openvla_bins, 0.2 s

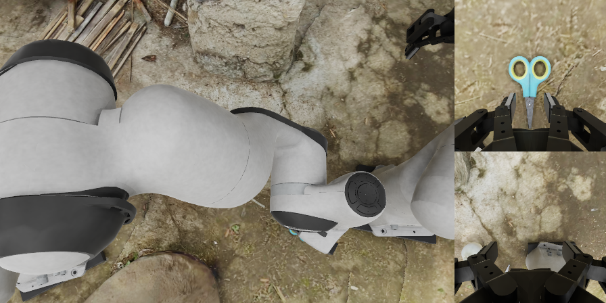R 388 -176 599, 0 31 95, 98 20 -7, 85. L 211 163 799, 0 30 95, -83 -53 17, 38. Camera 853, 0 -30 -95

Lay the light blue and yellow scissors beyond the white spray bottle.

128 128 128 128 128 128 255 128 130 133 128 128 128 113
